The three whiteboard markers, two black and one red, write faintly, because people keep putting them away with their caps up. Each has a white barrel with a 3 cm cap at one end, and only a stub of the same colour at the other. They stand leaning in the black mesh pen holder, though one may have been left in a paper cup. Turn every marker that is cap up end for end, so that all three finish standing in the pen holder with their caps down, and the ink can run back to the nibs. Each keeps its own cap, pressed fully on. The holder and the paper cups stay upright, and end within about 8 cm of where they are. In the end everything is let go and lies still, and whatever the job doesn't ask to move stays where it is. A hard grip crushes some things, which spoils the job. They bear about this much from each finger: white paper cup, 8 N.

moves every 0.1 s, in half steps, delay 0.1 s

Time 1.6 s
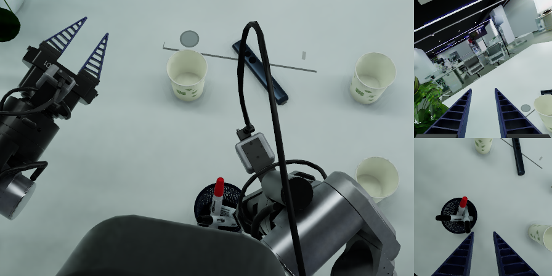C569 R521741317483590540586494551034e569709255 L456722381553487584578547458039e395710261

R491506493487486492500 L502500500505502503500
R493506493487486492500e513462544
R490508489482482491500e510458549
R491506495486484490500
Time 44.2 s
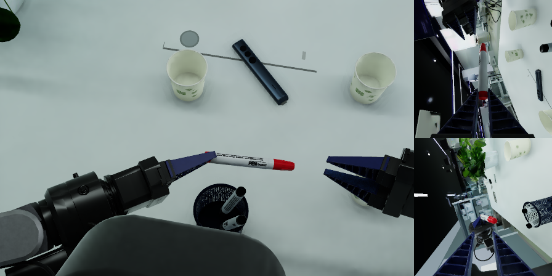C569 R542718323409512538503597476031e593694240 L503719326591516538477597513016e380691273

R506498499 L498488500515522530490
R506498499 L496488503515520528490
R504498499 L495488505515520530490
L493488505515520530490
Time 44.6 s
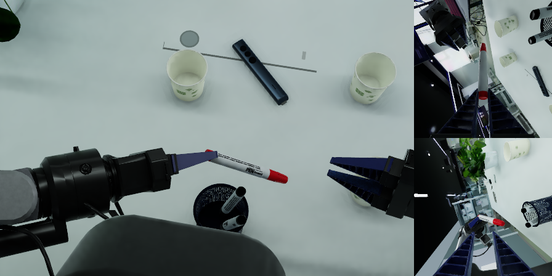C569 R543718323409512538503597476031e594694239 L503718325591533526461588527016e380669290

L491488508517520530490
L491492508515520530490
L489492510515520530490
L486492516517518530490
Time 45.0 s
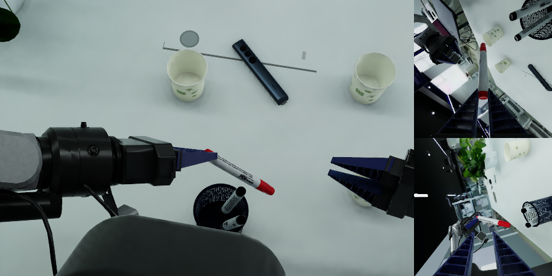C569 R543718323409512539503597476031e594694239 L502717325586549515449575542016e386649299

L485492519517518530490
L486490514515518530490
L487490518514520526490
L492492515511508516490
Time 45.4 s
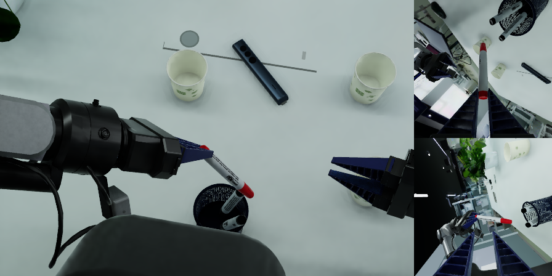C569 R543718323409512539503597476031e594694239 L500716325576565507444559558016e395631303

L491496518511506518490
L493498509514512526490
L494498513519518531490
L494498513519520527490
